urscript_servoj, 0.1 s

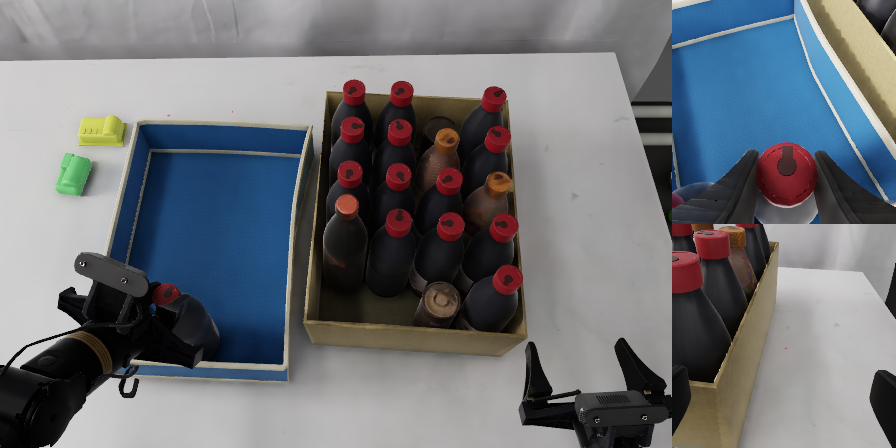R joints 4 2 1 -5 19 4, 180 -294 166, 97 2 -26, 2 -100 2, 100. L joints -19 53 -32 -9 28 10, 244 186 200, 67 -31 -68, -42 -91 0, 31. Camera -3 0 865, 46 -2 -89, -2 -100 1
servoj([0.0672, 0.0300, 0.0114, -0.0926, 0.3371, 0.0768]) # right
rq_move(0) # right
servoj([-0.3355, 0.9241, -0.5640, -0.1647, 0.4911, 0.1756]) # left
rq_move(176) # left

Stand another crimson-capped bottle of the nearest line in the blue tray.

servoj([-0.3347, 0.9414, -0.5659, -0.1652, 0.4926, 0.1775]) # left
rq_move(255) # left
